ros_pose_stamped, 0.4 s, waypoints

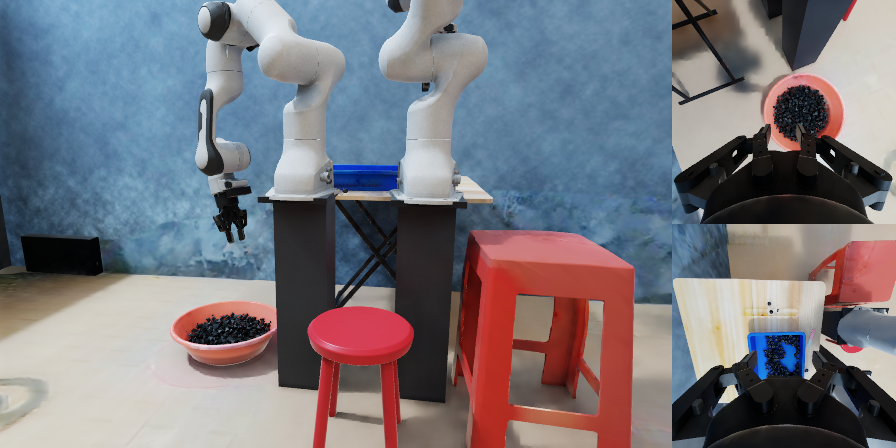R 324 -155 844, -3 0 -100, -100 -1 3, 85. L 221 460 359, -12 -26 -96, -92 39 1, 41. Camera -1143 -119 712, 96 17 -21, 17 -99 0
right_pose: {position: {x: 0.3237, y: -0.1553, z: 0.8442}, orientation: {x: 0.711, y: -0.703, z: -0.012, w: 0.011}}
right_gripper: {position: 0.0849}
left_pose: {position: {x: 0.2211, y: 0.4596, z: 0.3591}, orientation: {x: 0.549, y: -0.824, z: 0.075, w: 0.121}}
left_gripper: {position: 0.0412}

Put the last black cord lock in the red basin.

left_pose: {position: {x: 0.2898, y: 0.4412, z: 0.5250}, orientation: {x: 0.546, y: -0.825, z: 0.079, w: 0.125}}
left_gripper: {position: 0.0313}
